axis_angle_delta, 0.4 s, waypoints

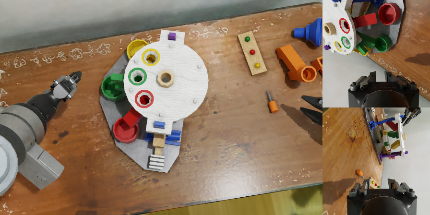R 492 -285 91, 53 77 -36, 32 21 92, 44. L 538 179 142, 64 -22 -73, -39 74 -55, 22. Camera 308 -7 864, 23 2 -97, 0 -100 -2

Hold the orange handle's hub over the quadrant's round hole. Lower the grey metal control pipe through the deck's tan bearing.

right position: -1.0 -2.6 -1.0; rotation: 0.40 0.68 -0.62 17.8; gripper: 4.5
left position: -0.7 2.2 -0.5; rotation: 0.41 -0.57 -0.71 17.1; gripper: 2.2
